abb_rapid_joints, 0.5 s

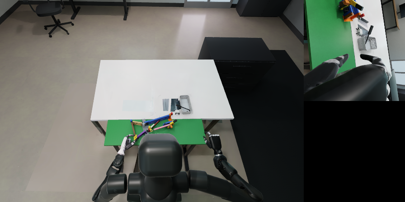R joints 26 -72 11 -30 -13 11 -44, 314 -377 172, 76 39 -52, 61 -14 78, 24, tips 2 91 167, 2 134 185, -10 96 122, -27 101 119, -48 106 117. L joints 8 30 -20 -24 -23 9 14, 347 145 76, 37 -93 2, 93 37 -1, 30, tips -5 100 164, -3 150 172, 7 110 114, 24 113 115, 42 111 114. Camera -88 40 1249, 56 -3 -83, -4 -100 1
T_ROB_R: MoveAbsJ [25.9,-71.7,11.4,-30.0,-13.4,11.4,-43.6], vmax, fine, tool0;
T_ROB_R: g_MoveTo 23.8;
T_ROB_R: Set_thumb [2.5,90.9,166.5];
T_ROB_R: Set_index [1.6,134.4,184.9];
T_ROB_R: Set_middle [-10.4,95.9,121.6];
T_ROB_R: Set_ring [-27.2,101.2,119.3];
T_ROB_R: Set_little [-47.8,105.9,117.5];
T_ROB_L: MoveAbsJ [8.1,29.8,-20.3,-23.8,-22.8,8.8,13.9], vmax, fine, tool0;
T_ROB_L: g_MoveTo 30.5;
T_ROB_L: Set_thumb [-4.6,100.3,164.2];
T_ROB_L: Set_index [-3.2,149.9,172.4];
T_ROB_L: Set_middle [6.6,109.7,114.2];
T_ROB_L: Set_ring [24.3,112.5,115.4];
T_ROB_L: Set_little [42.3,110.6,113.6];

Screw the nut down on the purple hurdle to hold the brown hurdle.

T_ROB_R: g_MoveTo 25.8;
T_ROB_R: Set_index [1.6,133.9,184.8];
T_ROB_L: MoveAbsJ [3.0,37.0,-21.5,-17.3,-29.2,3.5,2.9], vmax, fine, tool0;
T_ROB_L: g_MoveTo 0.0;
